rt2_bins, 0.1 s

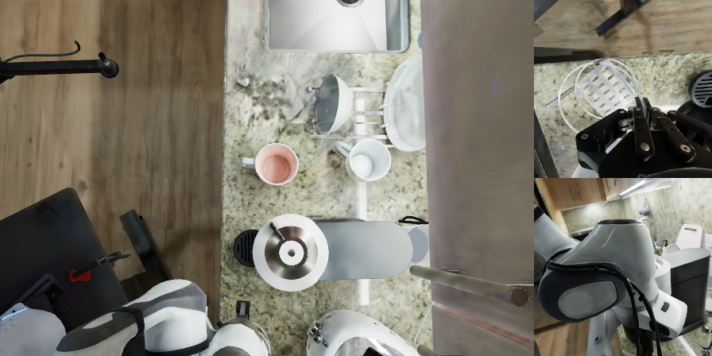R 427 -184 123, -1 -1 -100, 57 82 -1, 7. Camera 566 -32 1132, 6 10 -99, 88 -48 1

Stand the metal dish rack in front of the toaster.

0 130 119 125 128 128 125 255
